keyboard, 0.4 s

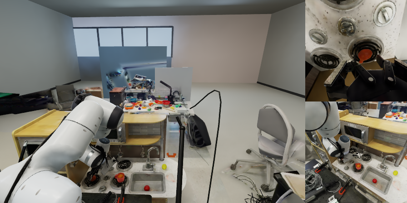R -422 830 861, -36 93 12, -32 0 -95, 64. Camera 884, 0 30 95, 100 0 0

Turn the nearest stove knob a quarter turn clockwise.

> d49 f11 s35 k1 q23 l14 x29
